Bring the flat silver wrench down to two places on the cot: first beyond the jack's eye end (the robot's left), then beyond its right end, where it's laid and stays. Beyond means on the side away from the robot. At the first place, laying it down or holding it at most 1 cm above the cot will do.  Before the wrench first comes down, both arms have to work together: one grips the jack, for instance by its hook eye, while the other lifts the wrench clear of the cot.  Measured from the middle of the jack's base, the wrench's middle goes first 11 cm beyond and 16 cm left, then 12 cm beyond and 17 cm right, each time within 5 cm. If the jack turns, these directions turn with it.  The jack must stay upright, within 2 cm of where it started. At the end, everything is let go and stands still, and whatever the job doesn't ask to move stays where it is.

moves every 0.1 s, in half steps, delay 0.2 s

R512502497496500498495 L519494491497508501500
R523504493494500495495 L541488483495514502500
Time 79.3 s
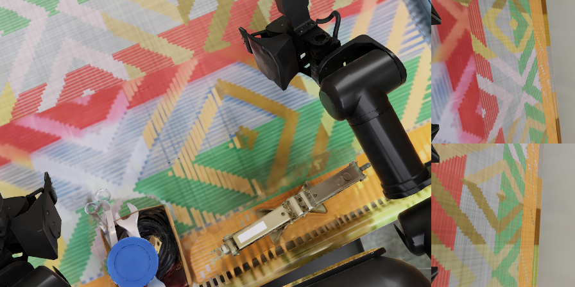C580 R520740359454559567583503555105e588703250 L402742275482560578598504519105e468705169

R544506490489502491491 L568478472489524504500
R556506484485502489494e543490516 L589472464487532505500e465472422
R567506482483502488491e551486519 L605466458486538507494e457462412
R576508482482502485494 L617466450484542506494
R577510480482502487491 L626466450484544506490
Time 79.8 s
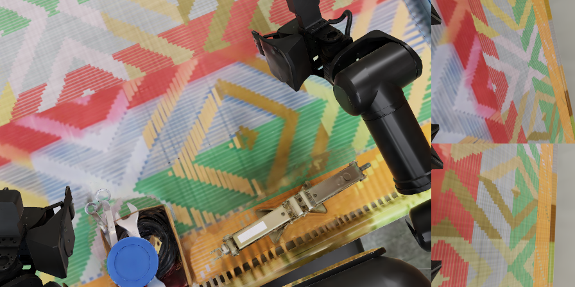C580 R529742355458568560584503555095e593701252 L417736268496565576600507499105e464701158

R575508481482502487494 L624468451483542508492
R576510482481502485491 L625474452484542506489
R575510481481502485494 L628478451484544506493
R574508483482502487491 L630486452482544505490
R572512482482502487494 L632490453482544505493
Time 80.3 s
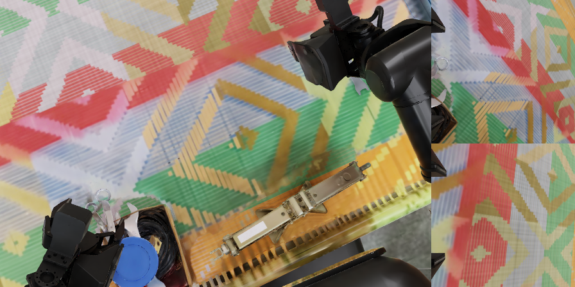C580 R550746348470584545585502553081e602698256 L451729254520577560590510458090e451691145

R574516483482502485491 L631498454484544506489
R573520481481502485494e539472525 L634504453485546504492
R572526482480502486491e538470526 L630522452483546503489
R576528484481502485494 L622534450484544506493
R561530482482502485491 L592552454487538505490e491516553
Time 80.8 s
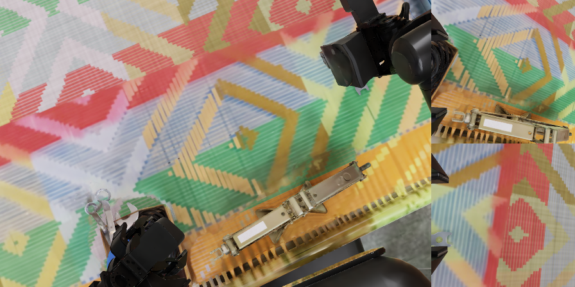C580 R566750343479593531586502552070e610693261 L480729243533586539569506428077e437685150

R554528487483502488494 L563566458488530503492e507514519
R537522491488502492500 L533564467490514502495
R527514493493500492500 L513548482
R511508494 L504526491
R506502501 L501508494
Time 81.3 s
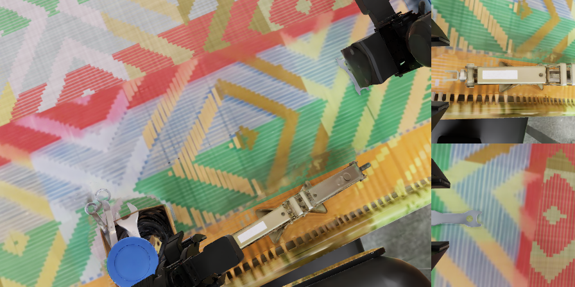C580 R578757340488598519586501550061e616687266 L498742234538590522550500413066e434688160

hold
hold
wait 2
R499512502500500500492 L503516503498500504494
R499524502500500500492 L505532504496500509494
R500540504500502500486 L508558506490500517490
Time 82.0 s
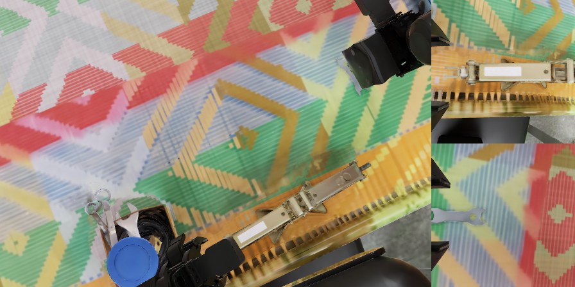C580 R579758339490598518586500551060e616686267 L498744233538590521550500413066e435689159

R499552506500502500490 L510574507486500520492
R497558501500500500486e500494509 L508570502490502517489e535532543
R496560498498500499490e498494510 L502560501492500514492e533524519
R506554501499500497490 L502546496494500508489
R502544501500500500494 L502534496497500503492
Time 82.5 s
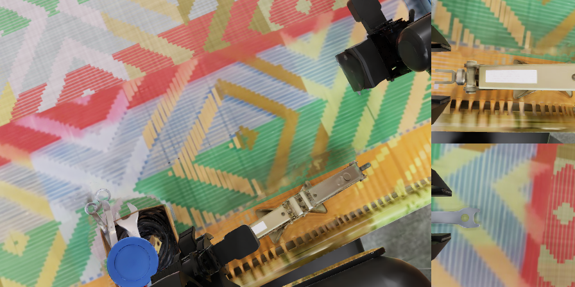C580 R579771341490598518587500550038e615686268 L499760235524596514551500414050e441695169

R496532498 L498518499500500500464
R497522497 L501506498500500500467
R496510498 L498502499500500500478e511504490
R496504498 L498502499500500500491e510504492
R496502500 L498502499499500502491
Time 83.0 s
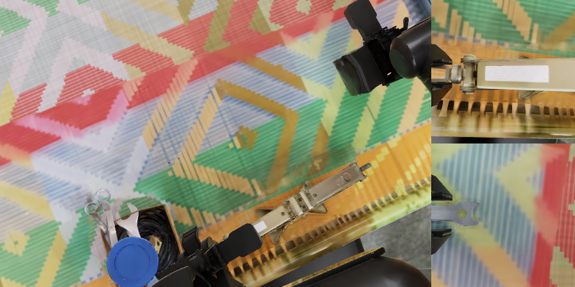C580 R580777341490598518587500550033e614686268 L500764235523596513550500413021e444697169

L497502501499500502491
hold
hold
hold
R497502501
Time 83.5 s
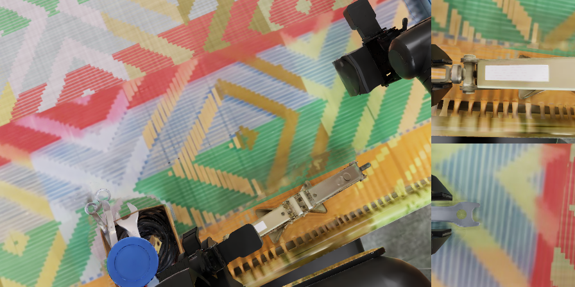C580 R579778341490598518587500550033e614687268 L500764235523597513550500413021e445697168

R497504501
R497504501
R497504501
R500504500
R500506500
R500506500
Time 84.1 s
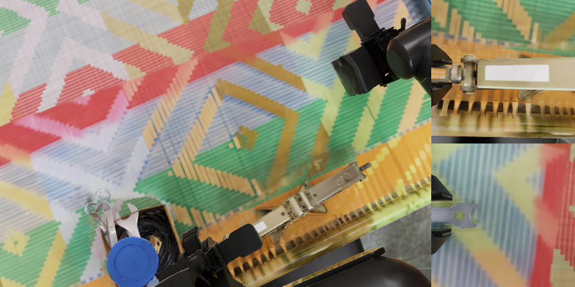C580 R579779341490598518587500550033e613687269 L500764235523597513550500413021e445697168

R498506499
R500504500
R500504500
R500504500
R501506498
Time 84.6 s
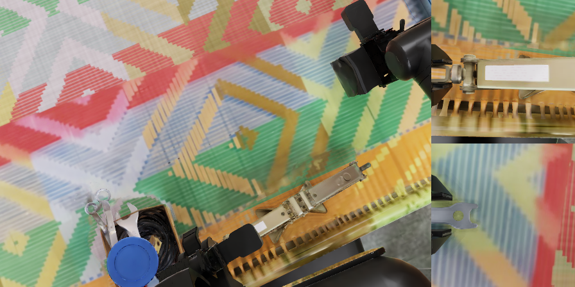C580 R579780341490598518587500550033e612687269 L500764235523597513550500413021e445697168

R500500500
R500500500
hold
hold
hold
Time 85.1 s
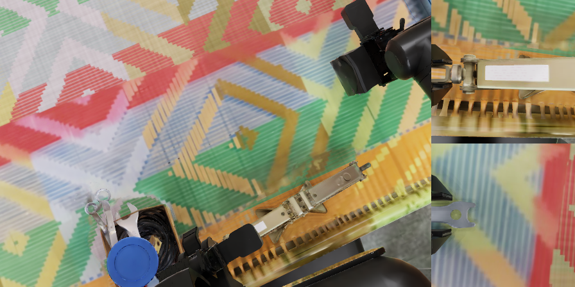C580 R579780342490598519587500550033e612687269 L500764235523597513550500413021e445697168

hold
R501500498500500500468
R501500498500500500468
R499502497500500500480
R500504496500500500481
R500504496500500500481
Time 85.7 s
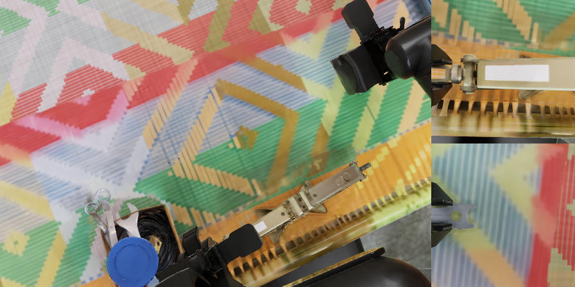C580 R579780342490598519587499550020e612687269 L500764235523597513550500413021e445697168

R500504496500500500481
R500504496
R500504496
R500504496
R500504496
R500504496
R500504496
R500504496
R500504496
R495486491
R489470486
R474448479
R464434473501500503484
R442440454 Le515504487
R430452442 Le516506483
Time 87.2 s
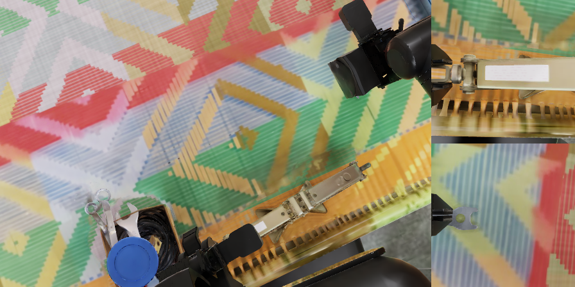C580 R575773338491598518587499550000e613688267 L500764235523597513550500413021e445697168

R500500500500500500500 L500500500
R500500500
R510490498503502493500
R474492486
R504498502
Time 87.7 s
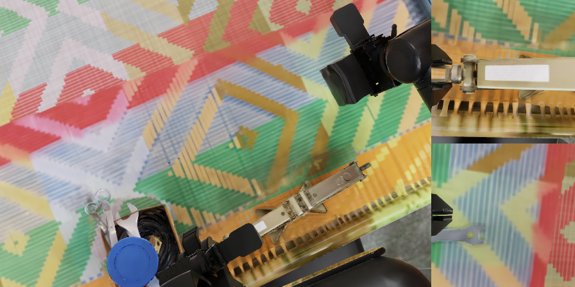C580 R569767332492598519587498550000e611692262 L500764235522597513550500413021e447698167

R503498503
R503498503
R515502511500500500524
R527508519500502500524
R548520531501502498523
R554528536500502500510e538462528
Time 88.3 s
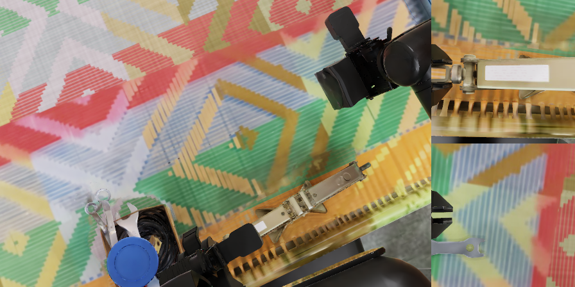C580 R568767331490598518586500550012e611692262 L500764235522597513550500413021e447698167

R552532530501502498508e530466527
R542534524501500498505
R520532509
R511526505
R503512503
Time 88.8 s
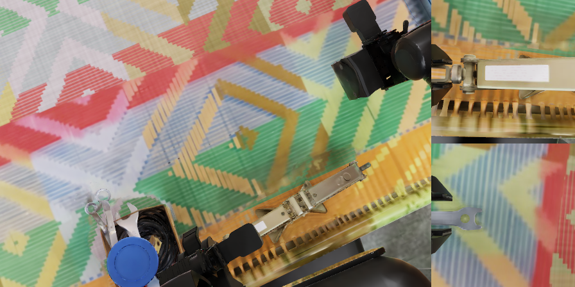C580 R578775338489598518587501549032e617686267 L500764235522597513550500413021e447698167

hold
hold
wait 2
R497504501
R495508502
R496508500
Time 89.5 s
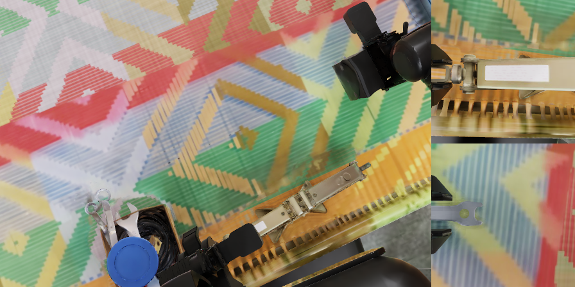C580 R579777339490598518587500549032e616686267 L500764235522597513550500413021e447698167

R498506499
R500504500
R498506499
R498506499
R500504500
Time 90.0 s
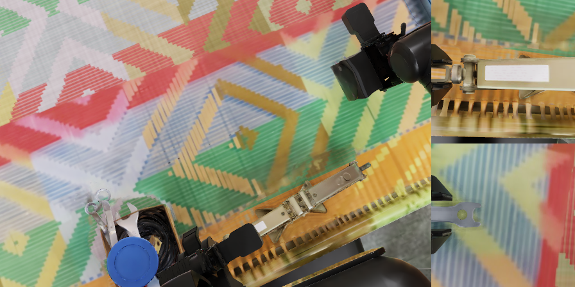C580 R578779339490598518587500549032e615686268 L500764235522597513550500413021e447698167

R500504500
R500506500
R500506500
R500506500
R500504500
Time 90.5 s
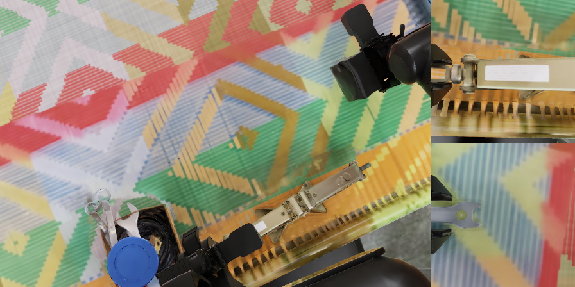C580 R578780338489598518587500549032e615686268 L500764235522597513550500413021e447698167

R500500500
hold
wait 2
R500500500500500500468
R500500500500500500468
R501502498500500500480
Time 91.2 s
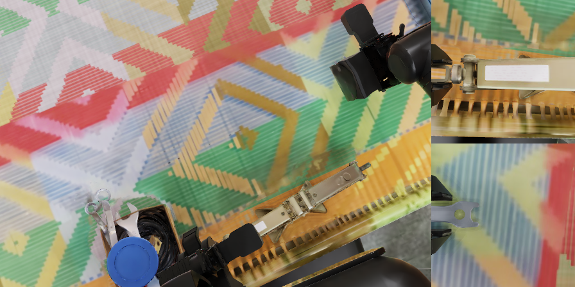C580 R578780339489598519587500549021e615686268 L500764235522597513550500413021e447698167

R501502498500500500481
R501502498500500500481
R499502497500500500481
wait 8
R501498498
R501496498
R501492498
R503488499
R503488503
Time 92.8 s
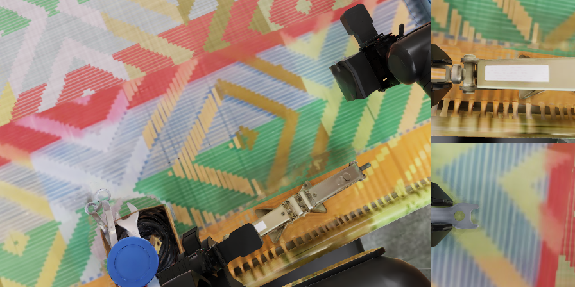C580 R578780338489598518587500550020e615686268 L500764235522597513550500413021e447698167

R505494504
R503496503
R503496503
R503496503
R503496503
R503496503
R503498503
hold
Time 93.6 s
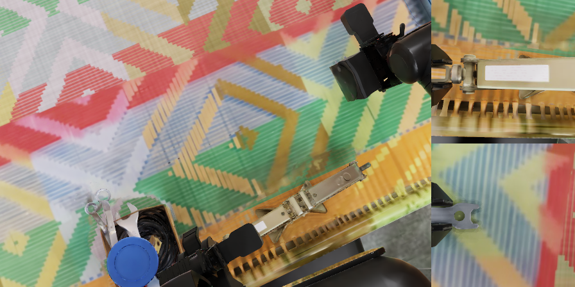C580 R578778338489598518587500550020e615686267 L500764235522597513550500413021e447698167

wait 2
R495484496
R489468491
R472452479
R460442466
R436452448 Le514502484
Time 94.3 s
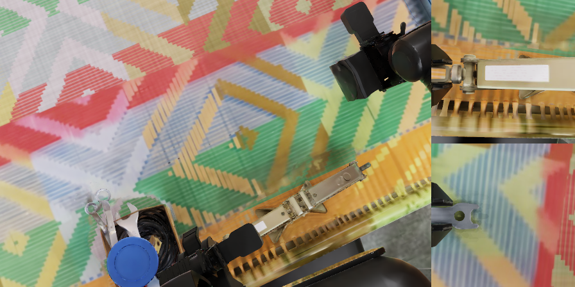C580 R577774337490598518587499549020e616687266 L500764235522597513550500413021e447698166

R423464438501498503490e477530468 Le517504482
R414480428498496504490e472532465
R419492428
R413500425498496504490
R412502424498496504490e454534457
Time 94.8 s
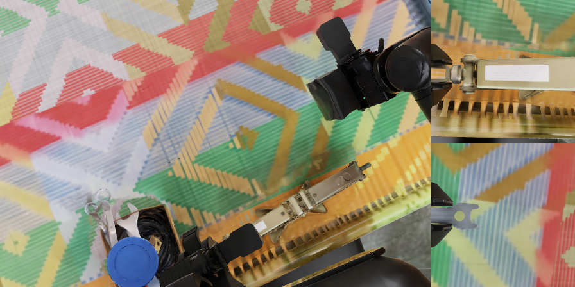C580 R559764321491598519586498551020e610694257 L500764235522597513550500413021e449699164

R415502426e458526461 Le514502484
R414506423497496503490 Le516502483
R413506421497494503490 L499500497500500500530
R413504421 L501496498500500500530
R411502420 L501484498500500500523
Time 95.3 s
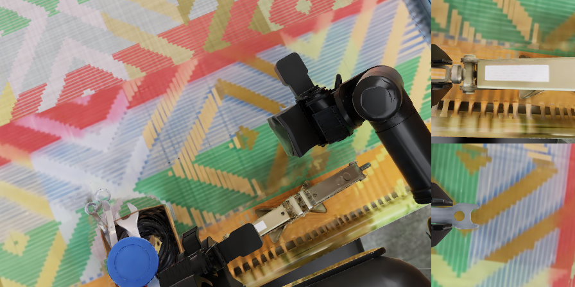C580 R539765304490598518585499553020e598702247 L499764235522597513550501413026e451699163

R411502420498496504490e476508476 L502474496499502497507
R411504420e484504486 L498448495502500496500e497496492
R419508421499494497490 L494424493e498496490
R416512420498494499490 L489404491508492488500
R413516421497494501490e468502488 L479392493514486480500
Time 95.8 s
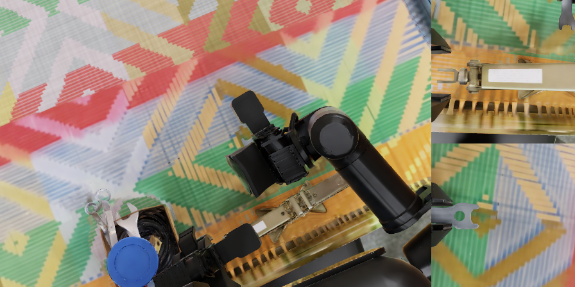C580 R518766285489598518584499555020e588705239 L498754234522597514551501414049e449697160

R423528427e480500500 L454392490514484478500
R432536436 L437400489514484480500e488446402
R448540450 L413418489515482481500e516432373
R457540458 L397436486515480481500
R474534475e499498526 L389446487514480484500e564440389
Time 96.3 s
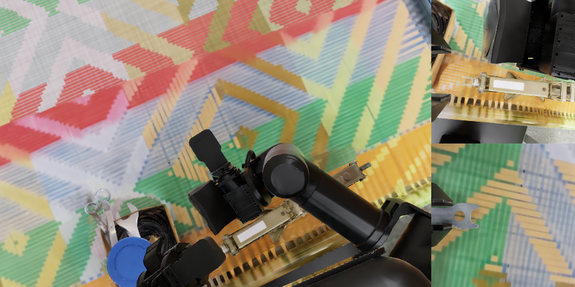C580 R502772271489598517583500556020e581706236 L488732233535590527560501420049e446689147

R482524483e507496534 L388452486515482487500e580460416
R494516495 L410468485510486493500e565480450
R495508496 L438486487503488497500
R496504498 L478492496
Re507498514 L495498498
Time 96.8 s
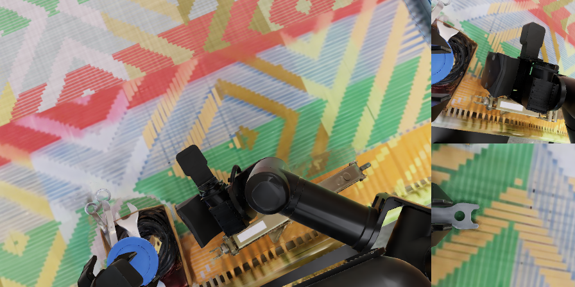C580 R496779266489598516582500557020e580705240 L467721230541581541570501429049e459680127

Re507498514 L505498498
L505498498
L504500500
L506500501
L507498499
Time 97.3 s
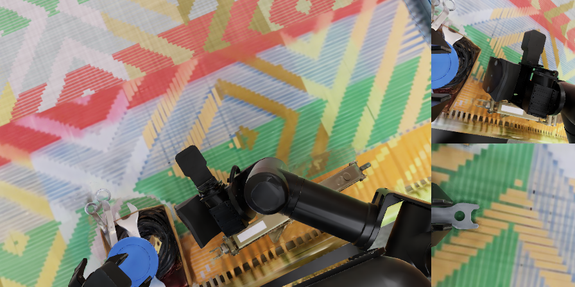C580 R496779265488598516582500557020e580705242 L465720230541581542571501430049e461680126

L505498498
L504498500
L506498501
L507498499
L507498499
L504498500
L504498500
L506498501
L507498499
L504498500
L504498500
L507498499
L506498501
L504498500
L504498500
L504498500
L507498499
L507498499
L504498500
L504498500
R503482508 L506498501
R505462518 L507498499
R522446543501502503490 L506498501
R538438561501504503490e543490542 L504498500
R567454579502508501490e563486551 L504498500
R584470589504510500490 L504498500
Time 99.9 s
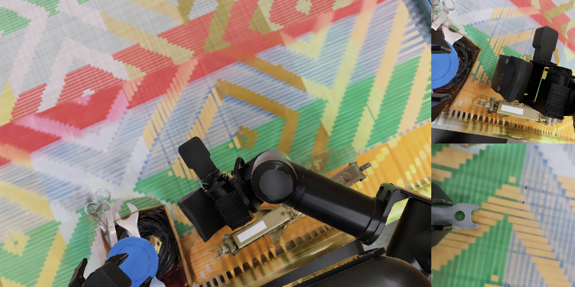C580 R501770271489598515583501556020e585704245 L465720230541581542571500430049e461680126

R599488587503510499490 L507498499
R602496580502510501490 L507498499
R610502572503510499490 L506498501
R614504568501510498490 L504498500
R616508560500510500490 L505498498
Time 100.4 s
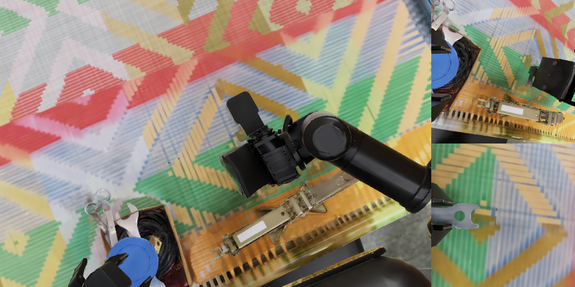C580 R521766290489598517587501550019e601699253 L465720230541581542571500430049e461680126

R619510557501510498490 L505500498
R614520544501508498490 L506500501
R606528538501508498490 L506498501
R587538520 L506498501
R567542511 L504498500
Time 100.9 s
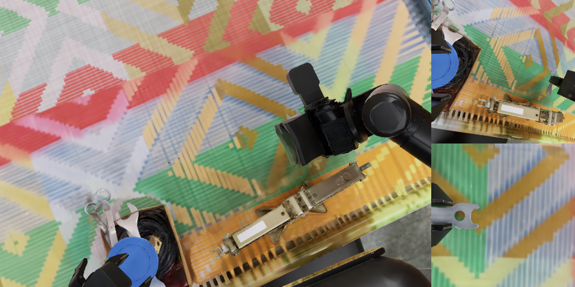C580 R549769303490598518590501543019e619691255 L465720230541581542571501430049e462680126

R544536500 L504498500
R530530496 L504498500
R516520494 L504498500
R511512496 L504498500
R505506498 L504500500
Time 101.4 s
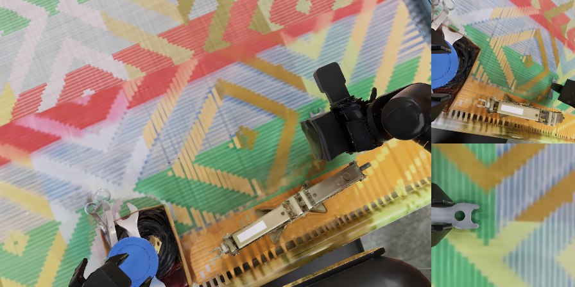C580 R562778306491598519591500541019e625687254 L465720230541581542571500430049e461680126

R503504499
R501502498
hold
hold
hold
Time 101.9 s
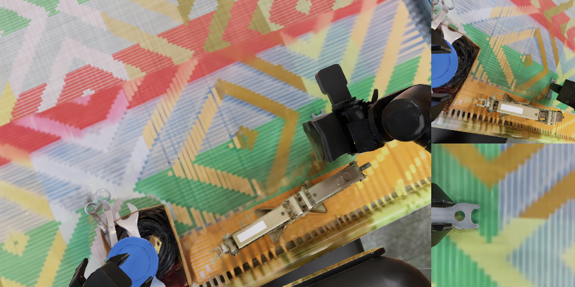C580 R563779306491598518591500541019e626687254 L465720230542581542571500430049e461680126

hold
R500502500500500500522
R500502500500500500522
R499496497500500500527
R499490497500500500514
R497462501500500500514
R499434506500500500509
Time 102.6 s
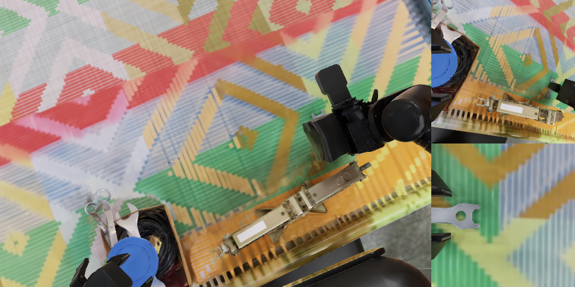C580 R562778305491598518591500541047e626686254 L465720230542581542571500429049e461680126

R496414514502498501513
R496408518502498501509
R494426517502500501512
R494448517502500501508
R496474509502500501505
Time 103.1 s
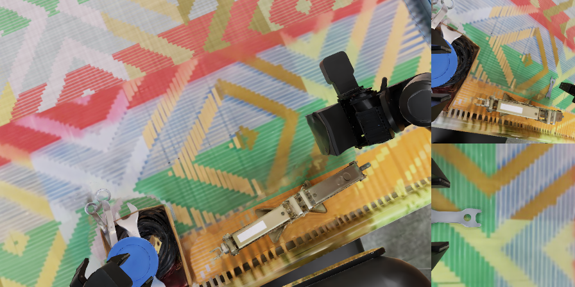C580 R561760307491598518591500541065e629683255 L465720230542581542571500429049e461680126

R499490506
hold
hold
hold
hold
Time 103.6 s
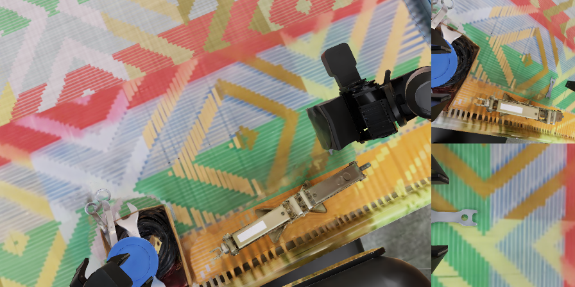C580 R561757308491598518591501542070e630682257 L465720230542581542571500429049e461680126

hold
hold
hold
hold
hold
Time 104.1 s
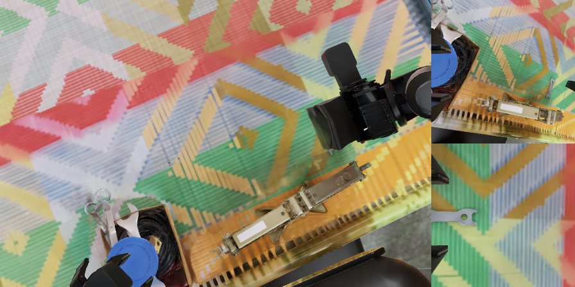C580 R561757308491598518591501541070e630682256 L465720230542581542571500429049e461680126

hold
hold
hold
hold
hold
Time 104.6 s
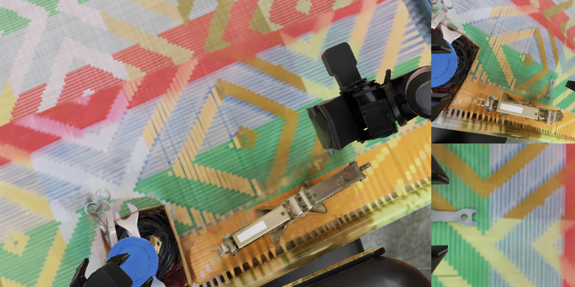C580 R561756308491598519591500541070e630682256 L465720230542581542571500429049e461680126

done
